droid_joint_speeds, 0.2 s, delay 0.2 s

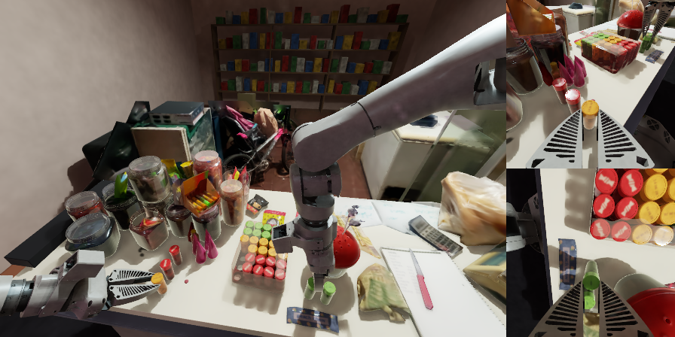R joints 64 -25 -126 -121 106 -68 -7, 343 -147 78, -3 -18 -98, 99 -12 -1, 25. L joints 108 52 -39 -117 -28 11 -56, 350 297 66, 43 -64 -64, -83 -56 0, 25. Base. Camera 52 24 627, 84 0 -54, -1 -100 0

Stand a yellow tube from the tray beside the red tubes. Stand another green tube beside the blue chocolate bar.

[0.00, 0.00, 0.00, 0.00, 0.00, 0.00, 0.00, 0.83, -0.01, 0.01, 0.00, 0.01, 0.00, 0.00, 0.00, 0.83, 0.000, 0.000, 0.00]
